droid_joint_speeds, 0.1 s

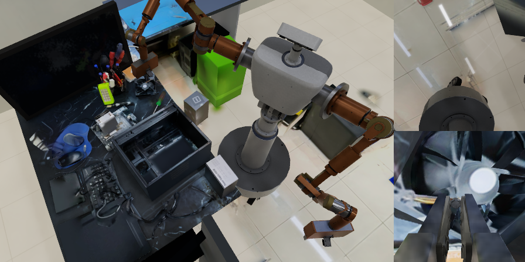R joints 11 -32 -33 -117 81 62 -72, 245 -724 77, 4 -6 -100, 99 -14 5, 5. L joints 41 102 -106 -116 19 146 -33, 481 463 89, 13 1 -99, 65 -76 7, 84. Base. Camera 938 175 1285, -41 -31 -86, -60 80 0

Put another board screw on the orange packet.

[-0.17, -0.57, -0.07, 0.36, 0.20, -0.19, -0.99, 0.98, 0.00, 0.00, 0.00, 0.00, 0.00, 0.00, 0.00, 0.00, 0.000, 0.000, 0.00]
